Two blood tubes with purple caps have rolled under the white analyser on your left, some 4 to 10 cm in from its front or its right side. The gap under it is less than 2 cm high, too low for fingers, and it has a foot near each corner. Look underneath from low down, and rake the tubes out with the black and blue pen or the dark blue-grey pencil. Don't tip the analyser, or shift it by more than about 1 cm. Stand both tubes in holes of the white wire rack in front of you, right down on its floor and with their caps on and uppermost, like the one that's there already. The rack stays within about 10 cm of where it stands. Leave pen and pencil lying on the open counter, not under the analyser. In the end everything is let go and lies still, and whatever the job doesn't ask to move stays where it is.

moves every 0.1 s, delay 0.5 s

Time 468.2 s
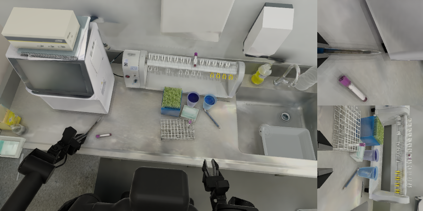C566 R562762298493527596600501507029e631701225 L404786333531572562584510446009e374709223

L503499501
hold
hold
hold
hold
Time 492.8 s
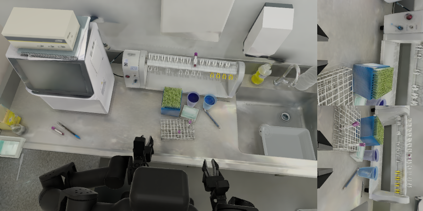C566 R562762298493527596600501507030e631701225 L488763326512556582599493490030e397740265

L461497507492491502500e481480494
L473498504495494501500
L474497505495494501500
L468499504492493501500
L461497508492492502500
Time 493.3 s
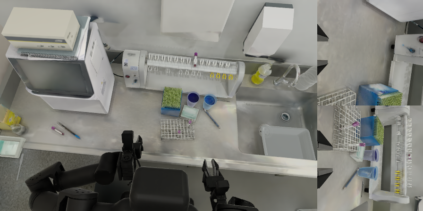C566 R562762298493527596600501507030e631701225 L473764326503568574600494501030e389733262

L472497506495494501500
L472498507496493500500
L467502505493492499500
L459501508493491500500
L474500506496495501500
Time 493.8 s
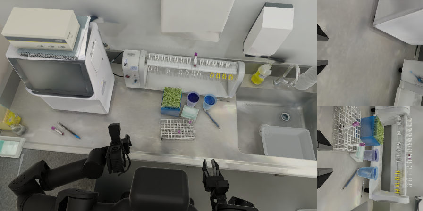C566 R562762298493527596600501507030e631701225 L457763327494578563599497514030e381723261

L474502506497494500500
L469505505495492497500
L459505507494489497500
L470503505496493499500
L471503506496493499500
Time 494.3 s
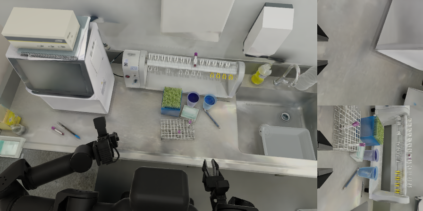C566 R562762298493527596600501507030e631701225 L442763329488584552597498525030e374707259

L468506506495491496500
L459505509495490497500
L469503505496493499500
L471503505497493499500
L468505505495492497500
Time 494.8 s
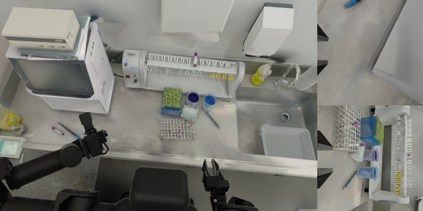C566 R562762298493527596600501507030e631701225 L429766330487589543593495537030e370691257

L460506508494490497500
L471503507497493498500
L472503506497493498500
L468505505495492496500
L461505508494490496500
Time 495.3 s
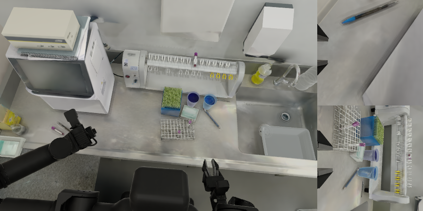C566 R562762298493527596600501507030e631701225 L415768332489594533586493550030e370678256

L472503506496493498500
L473503507497493498500
L470505506495492496500
L462506508495490496500
L474504507497493497500
